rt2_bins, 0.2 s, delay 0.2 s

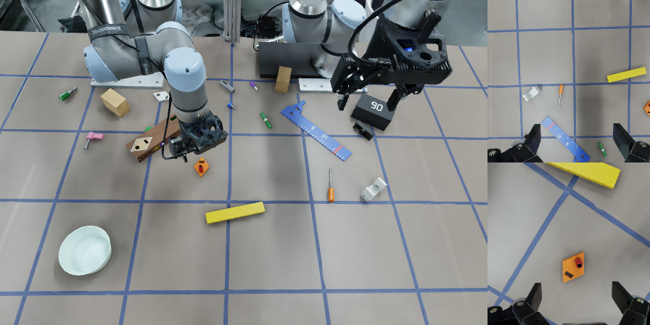R 439 -87 86, 1 1 -100, 56 -83 0, 87. L 525 246 385, 8 2 -100, -1 -100 -2, 88. Camera 891 -2 803, -51 5 -86, 1 100 5

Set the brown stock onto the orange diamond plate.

0 124 123 126 126 127 146 1 128 128 128 128 128 128 0
